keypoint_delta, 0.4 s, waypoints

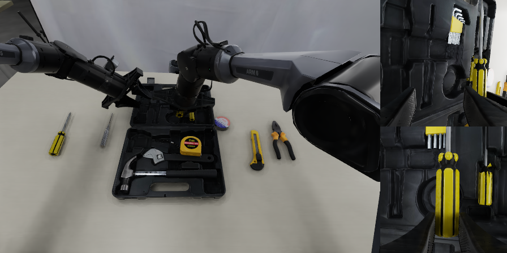R -12 393 411, -15 92 36, 99 15 3, 21. L -131 382 442, 65 71 27, 72 -69 8, 44. Camera 472, 3 75 66, 100 -4 0

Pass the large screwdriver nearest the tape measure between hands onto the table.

R490499498449471498403478498 L481514498534431501550471502
